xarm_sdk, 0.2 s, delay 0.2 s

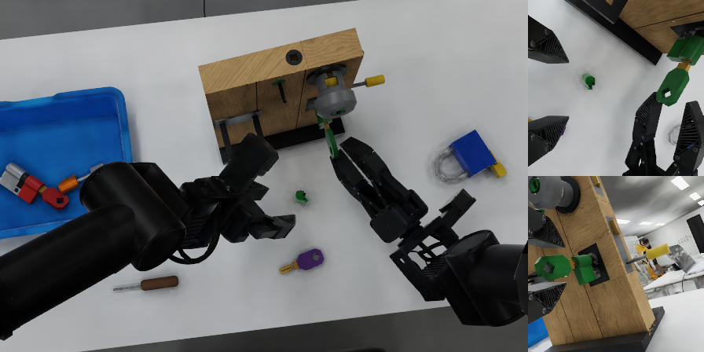R 486 -122 149, 85 53 1, -18 31 -94, 40. L 414 -2 111, 13 -51 -85, -80 -56 22, 61. Camera 233 38 1178, 22 -2 -98, -11 -99 0
right.set_servo_cartesian([485.6, -121.6, 148.5, -89.1, 20.7, -57.4])
right.set_gripper_position(332)
left.set_servo_cartesian([413.9, -1.6, 111.4, 165.7, -28.3, -47.8])
left.set_gripper_position(506)

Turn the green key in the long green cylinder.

right.set_servo_cartesian([476.4, -118.5, 152.4, -93.8, 35.3, -68.1])
right.set_gripper_position(335)
left.set_servo_cartesian([414.0, -1.8, 111.4, 165.6, -28.3, -47.8])
left.set_gripper_position(514)
